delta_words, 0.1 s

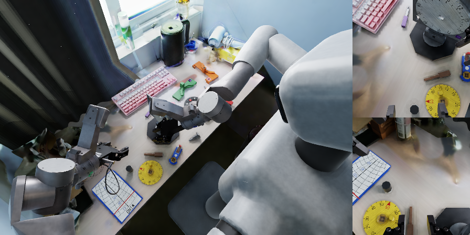R -74 602 290, -73 69 -2, -1 2 100, 29. L -194 556 223, 16 79 60, 96 0 -27, 57. Camera 798, 0 85 52, 100 0 0

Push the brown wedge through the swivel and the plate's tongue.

R down 15 near 3 tipright 1 close 1 L right 0 tipaway 0 open 1
